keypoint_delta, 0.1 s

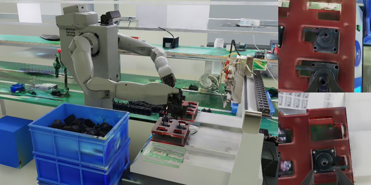R 241 686 1428, 21 87 45, 91 -1 -41, 28. L 172 704 1536, -14 82 -56, -97 2 26, 11. Camera 1017, 0 34 94, 100 0 0

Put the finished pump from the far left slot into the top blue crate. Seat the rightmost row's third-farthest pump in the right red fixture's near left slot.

R500500500496500502504500498 L499506498510499498490500503
